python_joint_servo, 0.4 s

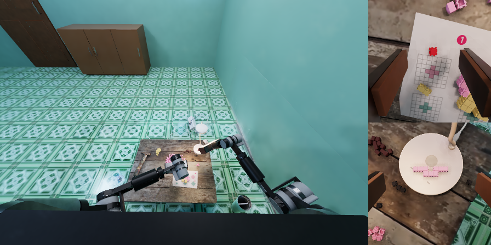R joints 128 -89 -119 -62 21 65 -6, 660 -146 103, 45 26 -86, 50 -86 0, 74. L joints -103 -110 151 -63 6 84 -74, 494 53 38, 14 2 -99, 18 -98 0, 40. Torso joints 372. Base. Camera 133 0 940, 69 0 -73, 1 -100 0
right.servo_j([2.238, -1.552, -2.077, -1.078, 0.374, 1.128, -0.103])
right.gripper.move(0.074)
left.servo_j([-1.797, -1.928, 2.641, -1.095, 0.101, 1.474, -1.289])
left.gripper.move(0.040)
torso.move(0.372)
base.move(0.000, 0.000, 0.000)

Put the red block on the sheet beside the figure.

left.servo_j([-1.800, -1.927, 2.644, -1.165, 0.095, 1.546, -1.284])
left.gripper.move(0.047)
base.move(0.000, 0.000, 0.001)
